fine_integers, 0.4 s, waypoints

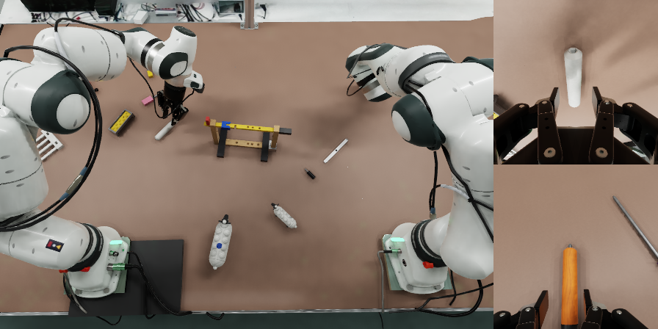R 652 -502 48, 49 -13 -86, -28 -96 -2, 44. L 470 323 52, -39 32 -87, -65 -76 1, 44. Camera -85 30 1055, 34 0 -94, -1 -100 0
65167,-50178,4813,29441,-4220,8093,4402,46965,32332,5203,-26962,10083,7301,4399

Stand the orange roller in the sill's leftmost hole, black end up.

65330,-50308,3097,29470,-4088,7976,4410,46958,32338,5223,-26949,10099,7298,4391
